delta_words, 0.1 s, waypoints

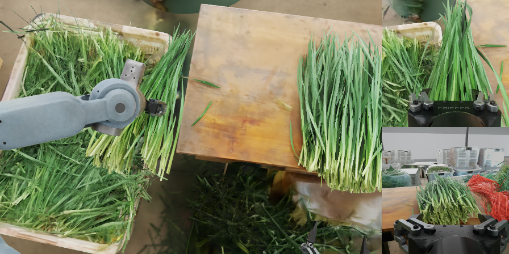R 325 1042 143, 31 24 92, 94 2 -33, 104. L -106 1101 461, 13 91 39, 94 0 -33, 71. Camera 1169, 0 94 34, 100 0 0

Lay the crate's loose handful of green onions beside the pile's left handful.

L right 59 away 6 cw 1 close 40
